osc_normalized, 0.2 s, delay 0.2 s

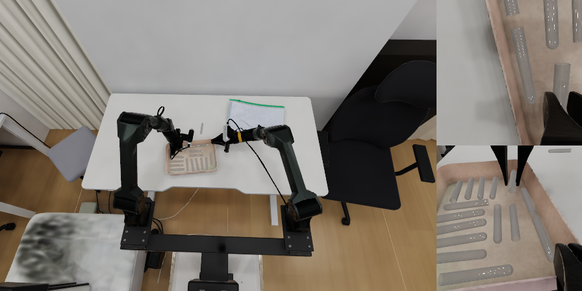R 392 35 54, -2 94 -35, 100 2 -1, 4. L 351 210 39, -1 -14 -99, -100 7 0, 12. Camera -187 -24 1106, 47 3 -88, 4 -100 -1

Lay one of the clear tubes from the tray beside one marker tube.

[0.000, 0.000, 0.000, 0.000, 0.000, 0.000, 0.93, 0.085, 0.121, 0.027, 0.007, 0.003, 0.224, 1.00]
